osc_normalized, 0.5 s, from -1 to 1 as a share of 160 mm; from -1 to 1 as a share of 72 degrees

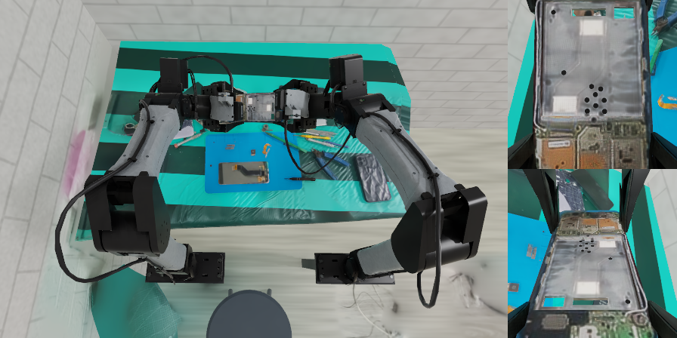R 383 -13 206, 28 79 -55, 89 1 46, 73. L 397 89 178, 30 -79 -53, -88 -2 -47, 73. Camera 29 49 824, 30 0 -95, 1 -100 1

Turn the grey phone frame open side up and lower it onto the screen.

[-0.003, -0.001, 0.005, 0.000, 0.000, 0.000, -0.76, 0.002, 0.001, -0.002, 0.000, 0.001, 0.001, -0.22]
